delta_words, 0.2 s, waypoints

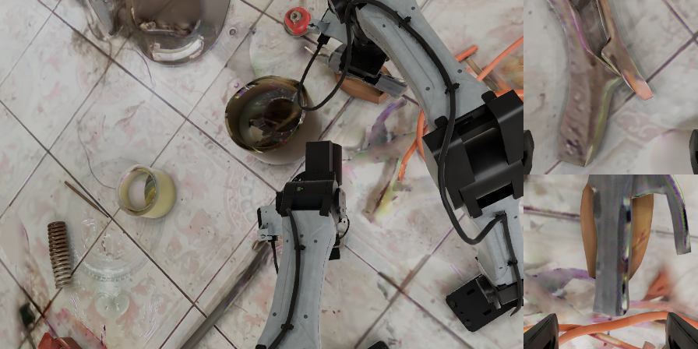R -54 722 334, -8 100 4, 51 0 86, 66. L -190 786 57, -34 94 -5, -13 0 99, 98. Camera 868, -34 92 19, 94 34 0

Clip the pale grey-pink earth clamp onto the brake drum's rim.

R right 0 close 1 L left 2 down 6 away 1 tipaway 0
